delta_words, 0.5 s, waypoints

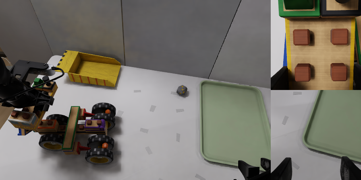R 275 478 158, -7 70 71, 100 0 10, 51. L -298 499 339, 2 96 27, 99 2 -14, 63. Camera 693, 0 78 62, 100 0 0

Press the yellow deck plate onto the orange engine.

R right 0 tipaway 0 L left 3 down 20 near 21 tipnear 1 ccw 9 tipright 1 close 41
